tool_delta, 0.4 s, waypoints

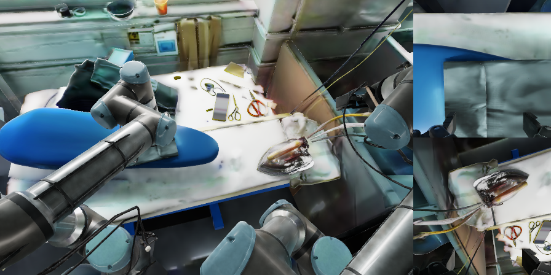R 432 557 481, 2 88 48, -100 0 5, 88. L -188 783 537, 0 100 1, -97 1 -24, 87. Camera 972, 1 83 56, 100 -1 0

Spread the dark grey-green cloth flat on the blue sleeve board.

L504497510499502498500
